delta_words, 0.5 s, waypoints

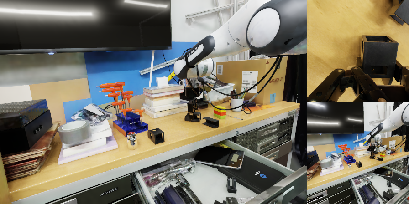R 200 282 794, 0 100 0, -43 0 -90, 45. Camera 652, -2 23 97, 100 7 0

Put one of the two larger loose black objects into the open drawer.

R right 1 up 67 near 13 cw 1 close 41
